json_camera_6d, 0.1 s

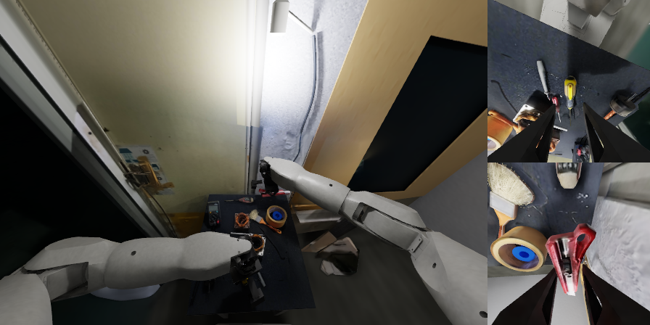R 159 166 811, 21 73 65, 0 -67 74, 40. L 2 413 544, 0 76 65, -92 25 -30, 44. Base. Camera 751, 0 -76 -65
{"right": {"position": [0.159, 0.166, 0.811], "rotation": [-0.977, 0.156, 0.143, 0.002, -0.669, 0.743], "gripper": 0.040}, "left": {"position": [0.002, 0.413, 0.544], "rotation": [0.395, 0.596, -0.699, -0.919, 0.253, -0.303], "gripper": 0.044}, "base": [0.000, 0.000, 0.000]}

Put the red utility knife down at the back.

{"right": {"position": [0.151, 0.182, 0.827], "rotation": [-0.977, 0.150, 0.150, 0.012, -0.666, 0.746], "gripper": 0.000}, "left": {"position": [0.000, 0.421, 0.547], "rotation": [0.392, 0.595, -0.702, -0.920, 0.243, -0.308], "gripper": 0.044}, "base": [0.000, 0.000, 0.001]}
